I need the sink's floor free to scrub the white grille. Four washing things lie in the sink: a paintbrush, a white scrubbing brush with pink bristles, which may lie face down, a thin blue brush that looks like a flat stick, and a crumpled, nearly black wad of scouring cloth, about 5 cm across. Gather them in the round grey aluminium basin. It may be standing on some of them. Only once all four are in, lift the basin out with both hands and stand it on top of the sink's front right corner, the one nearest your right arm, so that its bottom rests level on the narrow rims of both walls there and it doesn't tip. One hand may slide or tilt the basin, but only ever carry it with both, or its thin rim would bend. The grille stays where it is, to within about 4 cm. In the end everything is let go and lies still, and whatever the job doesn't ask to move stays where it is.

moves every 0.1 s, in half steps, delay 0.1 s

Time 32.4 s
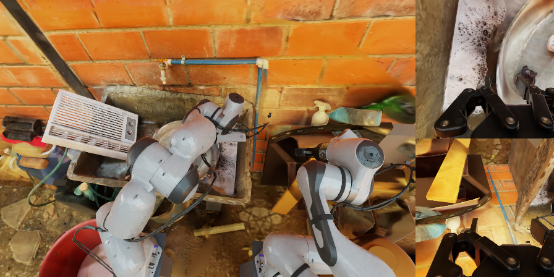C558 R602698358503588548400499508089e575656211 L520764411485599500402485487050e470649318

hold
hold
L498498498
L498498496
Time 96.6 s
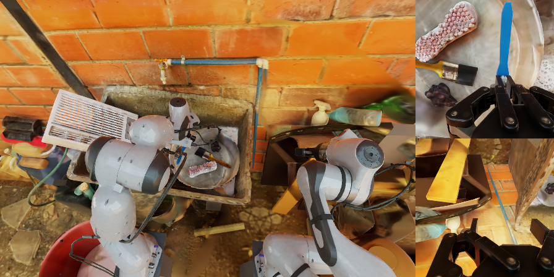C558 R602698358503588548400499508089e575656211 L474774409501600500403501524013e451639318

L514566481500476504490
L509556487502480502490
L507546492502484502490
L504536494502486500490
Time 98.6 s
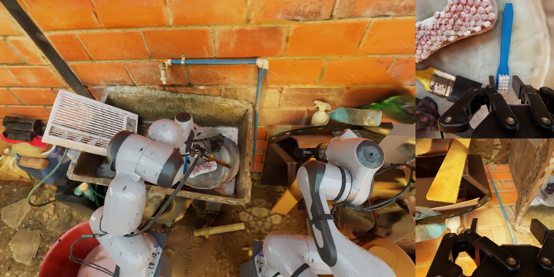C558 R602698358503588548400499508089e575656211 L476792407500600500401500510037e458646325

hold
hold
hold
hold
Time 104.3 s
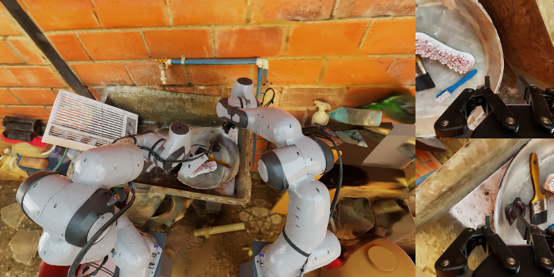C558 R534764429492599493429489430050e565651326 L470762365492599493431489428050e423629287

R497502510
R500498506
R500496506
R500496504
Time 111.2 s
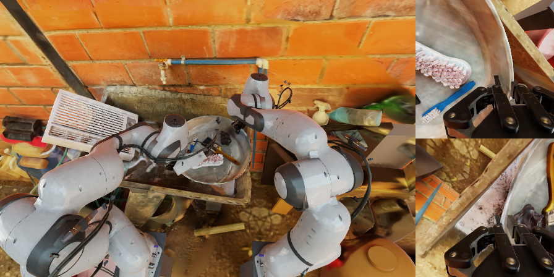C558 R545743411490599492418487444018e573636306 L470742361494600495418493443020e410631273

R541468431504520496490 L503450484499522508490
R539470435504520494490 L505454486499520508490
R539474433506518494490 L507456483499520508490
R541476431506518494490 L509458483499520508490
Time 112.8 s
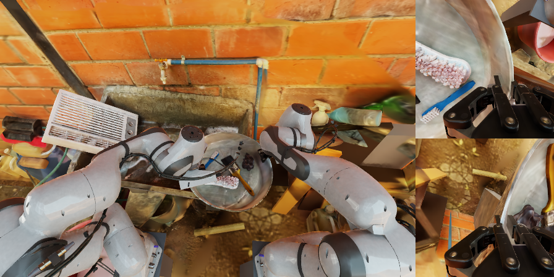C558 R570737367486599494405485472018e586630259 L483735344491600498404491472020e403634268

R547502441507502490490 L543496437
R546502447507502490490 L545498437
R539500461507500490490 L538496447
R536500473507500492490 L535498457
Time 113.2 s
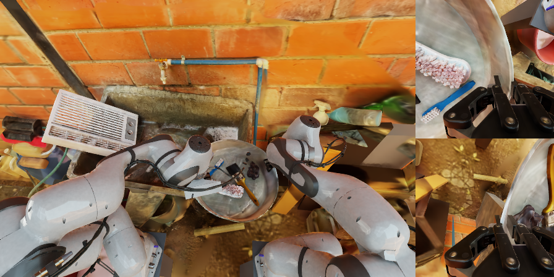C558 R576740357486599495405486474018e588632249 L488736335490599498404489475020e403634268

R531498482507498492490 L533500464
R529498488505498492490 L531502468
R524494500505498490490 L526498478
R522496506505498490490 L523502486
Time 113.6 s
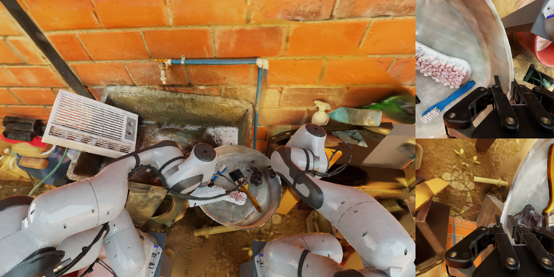C558 R578742351486599495404485474018e588634243 L491738330489599498404489475020e403634268

R519498512505498490490 L521504492
R519502514507498490490 L521506492
R519500517507498492490 L518504495
R516502521507498492490 L518506499
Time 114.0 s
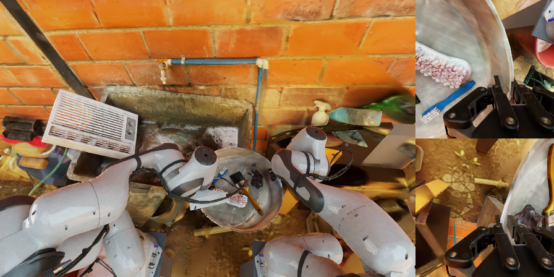C558 R579743349486599495404485474018e588635241 L491740328489599497404489475020e403634268

R516502523507498492490 L518506501
R516502525507496492490 L518506503
R516500527507496490490 L518504503
R516500525505496492490 L518502503
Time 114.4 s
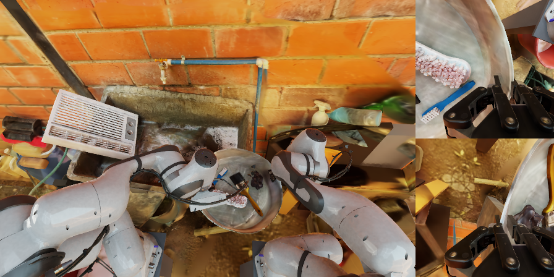C558 R579744349486599495404485475018e588635241 L491741328490599498404489475020e403634268

R516500525505496492490 L518502503
R516500525505496492490 L518502503
R516500525505496492490 L518502503
R516500525505498492490 L518502503
R514500523505498492490 L516502503
R512502521503500492490 L512500503
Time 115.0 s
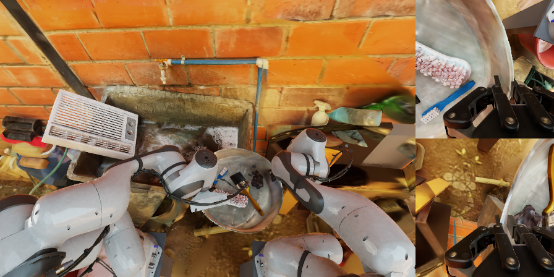C558 R580744350488599496405487473018e588635241 L493742328490599498404490474020e404634268

R509502517 L508498503
R505502512 L504498502
R503502508
R500502504
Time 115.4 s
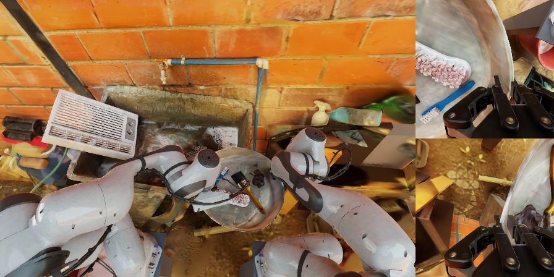C558 R581744352490599497405489472019e588634242 L494742328490599498405490472020e405633269

L496498500
L496498500
L494498500
L494498498
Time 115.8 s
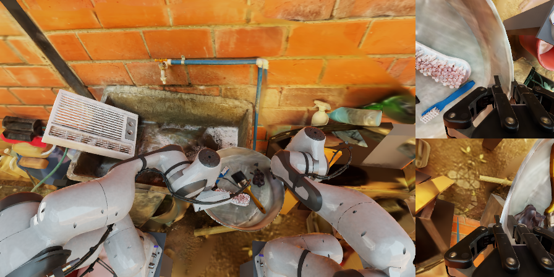C558 R581744352490599497405490472019e588634243 L494742328490599498405489472020e406633269

L494498498
L494498498
R498504498 L494500498
R498506498 L494502498
R498508498 L494504498
R498510498 L494506498
R498512498 L494508498
R498514498 L494510498
R498516498 L494512498
R498518498 L494514498
R498520498 L494516498
R498522498 L494518498
R498524498 L494520498
R498526498 L494522498
R500500500500500500490 L500500500
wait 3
R500500500500500500529 L500500500500500500528
R500500500500500500529 L500500500500500500528
R500500500500500500529 L500500500500500500528
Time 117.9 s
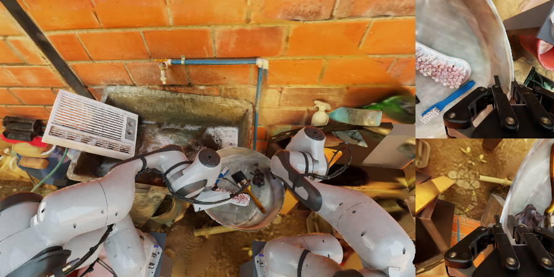C558 R581744354491600499404491473028e588634243 L494742328489599498404488473030e406633269

R497502490498498502520 L504500504500498498518
R497500486496496502512 L503498508500496498508
R495498486 L503498508
R495496486 L503498508
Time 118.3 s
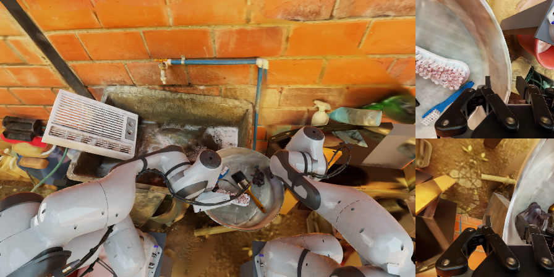C558 R582744354492600499404491473049e588633244 L494742328488599498404488473049e406633269

R495496486 L502500506
R495496488 L500502504
R497494492 L500502504
R496494494
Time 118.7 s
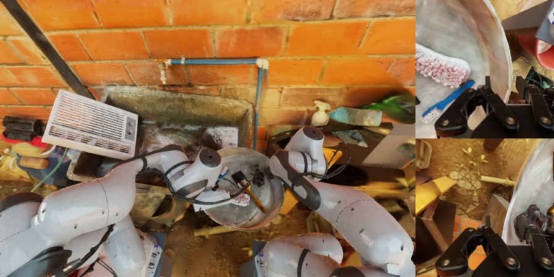C558 R582745353492600497404491472049e588633244 L494741328489599497405488473049e406633269

R496496496
R496498498
hold
hold
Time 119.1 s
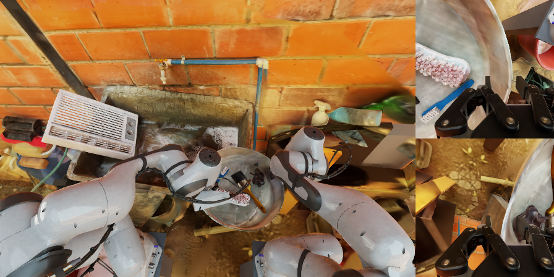C558 R581744353491600497405491472049e588634243 L494741328489599497405489472049e406633269

R498502500
R498504500
R498492500 L504490500
R500480500 L504478500
R504454500 L506452500
R506428504 L506428498
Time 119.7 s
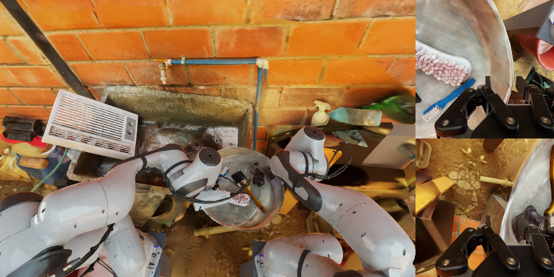C558 R581742352491600497405490472049e588634242 L495740329490599498405490472049e406633269

R508398507 L500398496
R509378509 L499376492
R508368507 L495364490
R506364506 L493360487
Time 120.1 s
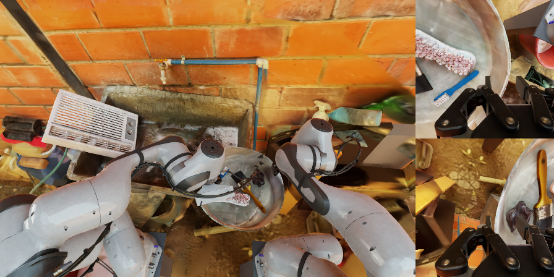C558 R582727352490599497405490471049e588636237 L497726331490600498405490471049e404634268

R504404506 L491398485
R503444508 L491440485
R503478508 L489474483
R503496508 L489492483
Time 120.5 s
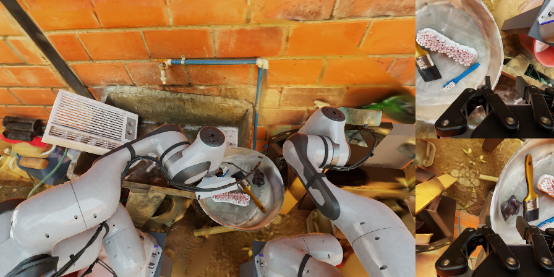C558 R582715352490599498405490470049e589638234 L497714331492600499405492471049e402635266

R503498508 L489494485
R503498508 L489494485
R503498508 L491494489
R501498508 L494494494
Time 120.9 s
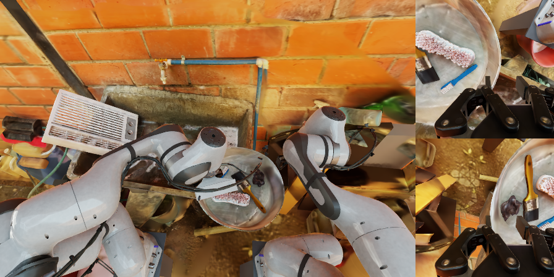C558 R582715352490599498405490470049e588638234 L496714329489599498405489471049e402635266

R502498506 L496494498
L498496500
hold
hold
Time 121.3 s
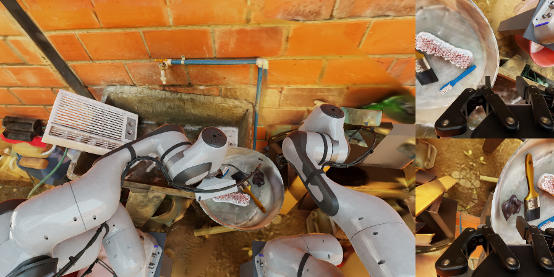C558 R583715353491600497405490472049e588637236 L496713329489599498405489471049e402635266

hold
hold
hold
hold
hold
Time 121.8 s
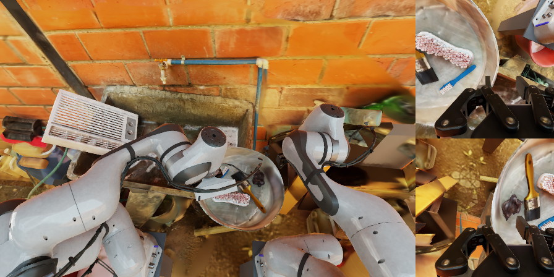C558 R583715353491600497405490472049e588637236 L496713329489599498405489472049e402635266

hold
hold
hold
hold
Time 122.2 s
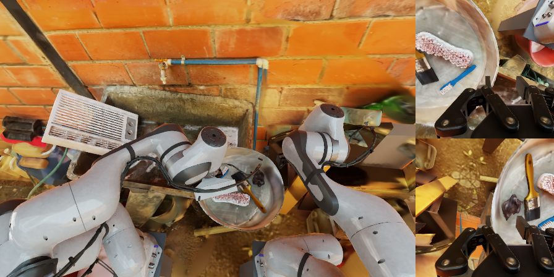C558 R583715353491600497405490472049e588637236 L496713329489599498405489472049e402635266

hold
hold
hold
hold
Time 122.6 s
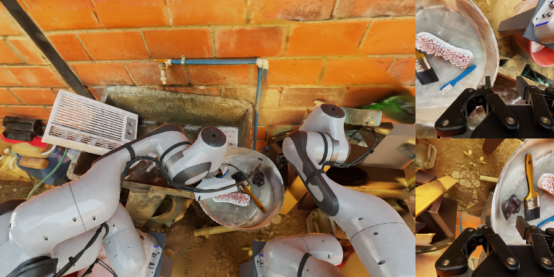C558 R583715353491600497405490472049e588637236 L496713329489599498405489472049e402635266

hold
hold
hold
hold
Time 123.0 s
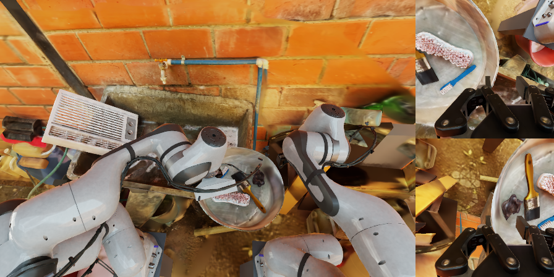C558 R583715353491600497405490472049e588637235 L496713329489599498405489472049e402635266

done
